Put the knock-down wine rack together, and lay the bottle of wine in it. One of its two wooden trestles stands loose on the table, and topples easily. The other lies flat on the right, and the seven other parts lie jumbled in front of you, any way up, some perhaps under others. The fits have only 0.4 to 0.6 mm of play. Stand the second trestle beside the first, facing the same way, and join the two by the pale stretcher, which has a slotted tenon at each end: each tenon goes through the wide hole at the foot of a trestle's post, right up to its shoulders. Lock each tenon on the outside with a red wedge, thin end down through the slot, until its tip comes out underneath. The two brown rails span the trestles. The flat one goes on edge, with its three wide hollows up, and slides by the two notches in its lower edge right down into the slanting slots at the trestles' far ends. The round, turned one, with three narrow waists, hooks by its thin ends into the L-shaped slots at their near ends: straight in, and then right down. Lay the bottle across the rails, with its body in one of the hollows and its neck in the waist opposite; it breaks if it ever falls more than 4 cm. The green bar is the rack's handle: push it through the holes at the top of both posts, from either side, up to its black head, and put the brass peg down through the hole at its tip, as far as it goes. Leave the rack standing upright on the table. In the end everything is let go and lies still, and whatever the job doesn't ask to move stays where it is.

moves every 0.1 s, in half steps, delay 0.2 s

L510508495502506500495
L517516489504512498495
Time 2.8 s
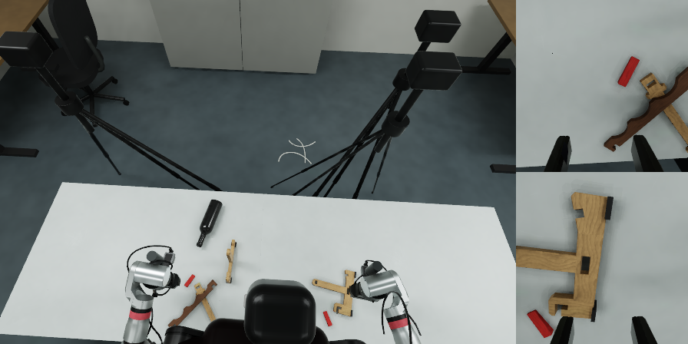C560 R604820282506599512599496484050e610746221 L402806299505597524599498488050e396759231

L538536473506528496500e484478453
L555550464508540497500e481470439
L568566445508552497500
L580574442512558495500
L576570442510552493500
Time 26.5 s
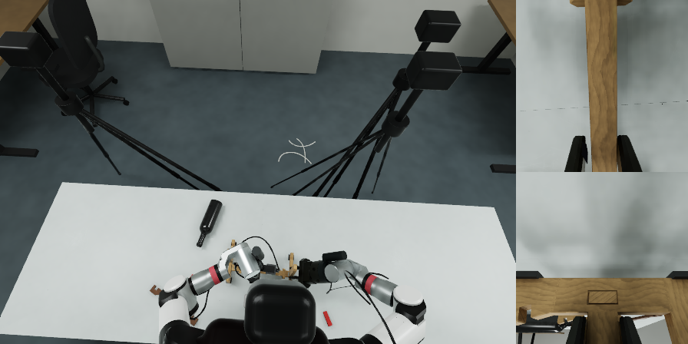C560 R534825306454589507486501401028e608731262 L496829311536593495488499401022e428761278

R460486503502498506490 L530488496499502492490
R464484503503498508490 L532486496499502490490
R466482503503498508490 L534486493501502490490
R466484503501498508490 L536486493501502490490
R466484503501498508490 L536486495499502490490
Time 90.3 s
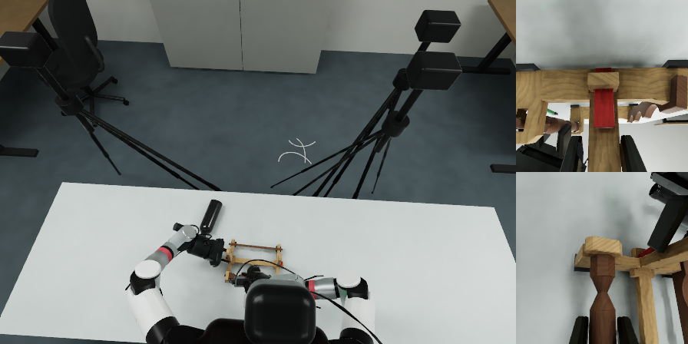C560 R479829304433566533512466593023e574751277 L462825325557582493512500599028e405737286

R504508498
R502506498
R502506498
R504506498
R504506498
R502506498
R502506498
R502504498
R502502498
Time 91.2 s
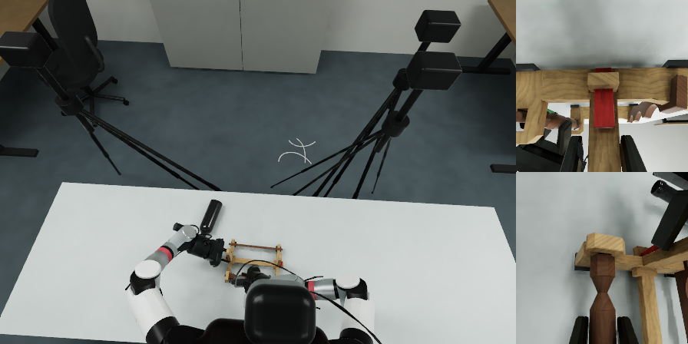C560 R479831304433566533512466593023e574751276 L462825325557582493512500599028e405737286

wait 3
R502500500500500500516 L500500500500500500514
R500500500500500500516 L500500500500500500514
R500500500500500500513 L500500500500500500511
L498502504
L498502504
L498500504
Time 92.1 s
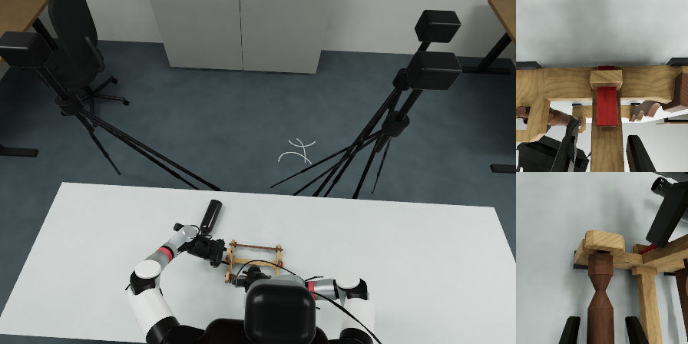C560 R479831304433567533512466593038e574751276 L463825324557582492513500599040e404737286

hold
R497484492 L486492503
R497470486 L472484506
R516448479494508498500 L433476515510510505505
R536436473488516497500 L403474523519518513505
R580454476475536494500 L384486535534532524500
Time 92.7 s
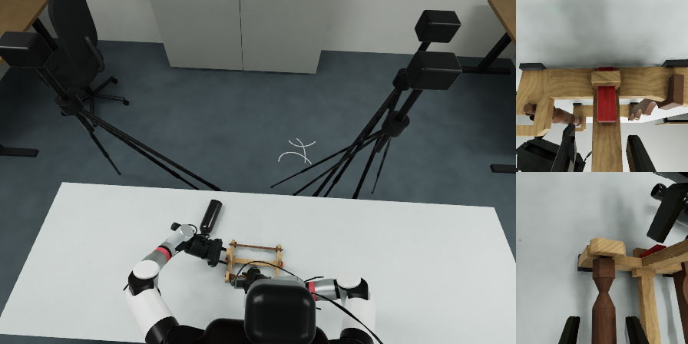C560 R480826301435568533514468594038e577749276 L457823325556583492517498599042e402735286

R619478481465554491500 L383500539546546529500
R641492481461560487500 L395506538548548530500
R639488480461562489500 L405506537548548530500
R641488481465562489500e575474452 L428504531546550529500
R641488479467562488500e574470446 L442504530546548531500e470478478
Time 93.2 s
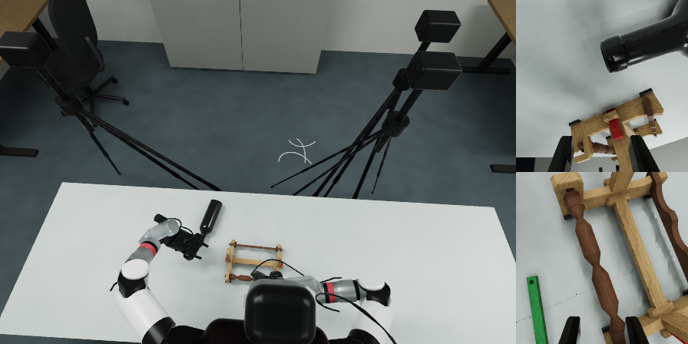C560 R506819296455582536550490586038e591743273 L430823333536593508552473581044e397728285

R623492479471556492500 L460504529548550530500e470480476
R605492486477546494500 L470504528548550528500
R570494491484530495500 L484506523546550529500
R540496495492516497500 L494508521544550531500
R542496493492518497500 L512506521546550531500
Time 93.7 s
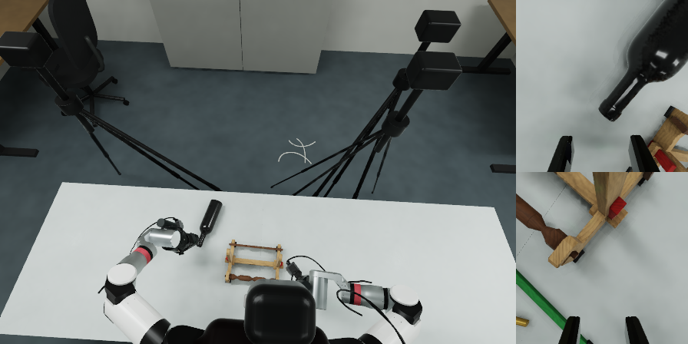C560 R539817291479594528586504551038e607733263 L417825343519589541591468528044e391722281

R556496492490524497500 L517502519540542525500
R534498497494516498500 L521500512529534518500
R566496491488530495500 L529504510529534518500e492530479
R609492482477550492500 L541506515536540521500
R633490484477556490500e536446451 L536508505527530516500
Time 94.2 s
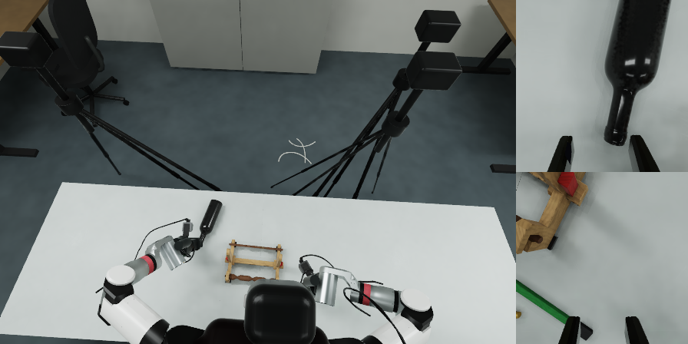C560 R548816289485596524593506536038e611728259 L420826347518577561598486489044e389722279

R623490485479554492500e531452454 L522506500515518509500
R587494487485538493500 L508502501506508504500
R556496494492522495500 L504500502
R524498496496510498500
R510500499 L500498502
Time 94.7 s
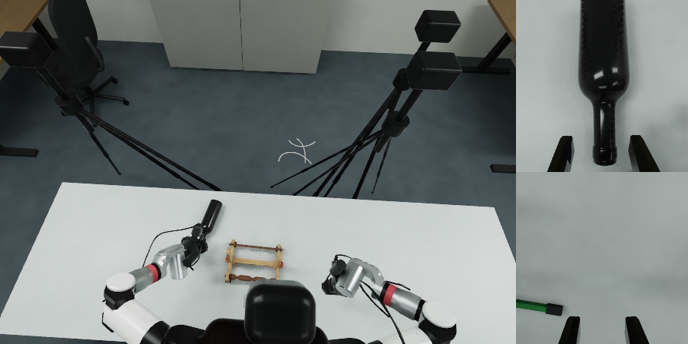C560 R576814285499600510600501493038e618717250 L426827349523569569595499469045e389729275

L500498502
L500498504
hold
hold
hold
hold
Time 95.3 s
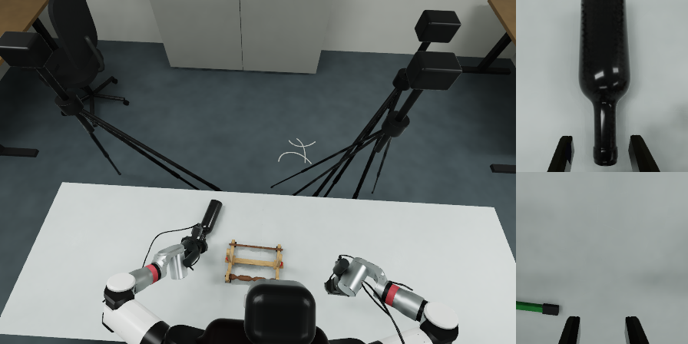C560 R577814285500600509600501492038e618716250 L426827349523568569595499469045e389730275

L502510504
L503520508
L505538512
L505554516502500502500
L507548512
L504536504
L500516502498500500460
